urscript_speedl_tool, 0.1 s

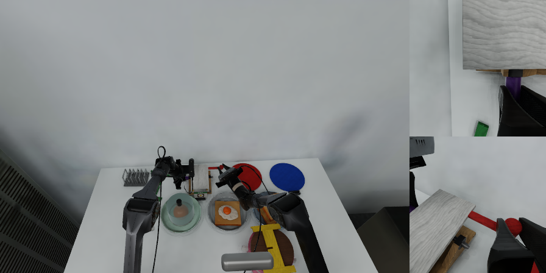R 63 877 651, -47 9 88, 85 -24 48, 22. L -127 924 625, 23 93 30, 4 30 -95, 17. Camera 959, -2 71 70, 100 2 0

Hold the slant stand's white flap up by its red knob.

speedl(in_tool([0.000, 0.000, 0.000, 0.00, 0.00, 0.00]), a=5) # right
rq_move(210) # right
speedl(in_tool([0.000, 0.000, 0.000, 0.00, 0.00, 0.00]), a=5) # left
rq_move(255) # left
